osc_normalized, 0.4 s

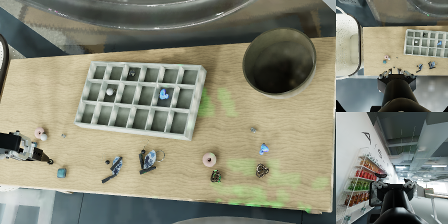R -10 -888 925, 28 -86 44, -96 -25 11, 98. L 270 410 262, 0 0 -100, 4 -100 0, 26. Camera 151 -185 933, 27 45 -85, 16 -89 -42

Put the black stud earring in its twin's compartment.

[0.000, 0.000, 0.000, 0.000, 0.000, 0.000, -1.00, -0.003, -0.002, 0.001, 0.000, 0.000, 0.000, 0.49]
